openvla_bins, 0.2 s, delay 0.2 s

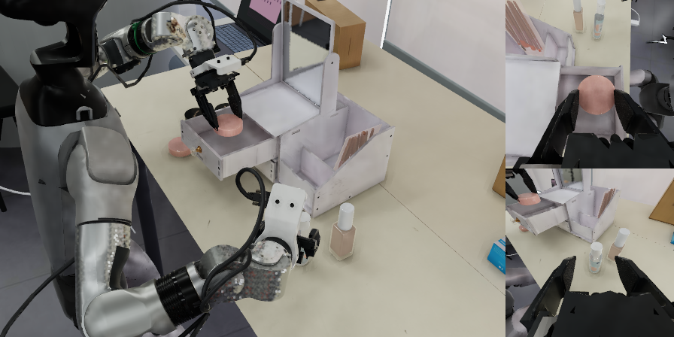R 62 90 815, 30 -23 92, 94 23 -25, 58. L -48 -89 989, 37 93 8, -81 36 -46, 45. Camera 712, 0 -77 -64

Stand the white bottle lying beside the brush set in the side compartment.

133 128 141 135 129 126 186 132 140 133 130 129 130 128
